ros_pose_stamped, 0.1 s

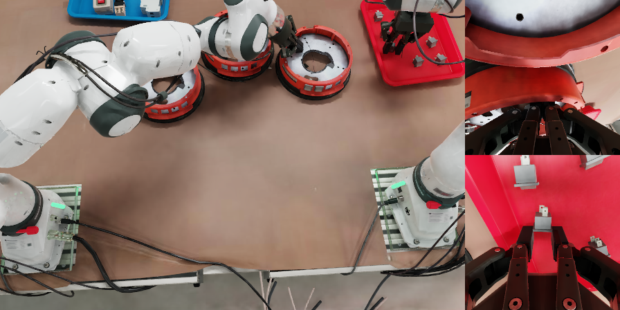R 456 -542 28, -13 2 -99, -16 -99 0, 24. L 470 -240 50, 13 -55 -83, 96 -13 24, 0. Camera -249 8 1085, 34 -2 -94, -7 -100 0
right_pose: {position: {x: 0.4563, y: -0.5418, z: 0.0282}, orientation: {x: -0.995, y: 0.079, z: 0.064, w: 0.005}}
right_gripper: {position: 0.0238}
left_pose: {position: {x: 0.4695, y: -0.2404, z: 0.0505}, orientation: {x: 0.741, y: 0.603, z: -0.128, w: 0.264}}
left_gripper: {position: 0.0002}

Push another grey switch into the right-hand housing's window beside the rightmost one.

right_pose: {position: {x: 0.4557, y: -0.5410, z: 0.0451}, orientation: {x: -0.995, y: 0.080, z: 0.064, w: 0.006}}
right_gripper: {position: 0.0002}
left_pose: {position: {x: 0.4606, y: -0.2263, z: 0.0256}, orientation: {x: 0.748, y: 0.606, z: -0.126, w: 0.241}}
left_gripper: {position: 0.0001}
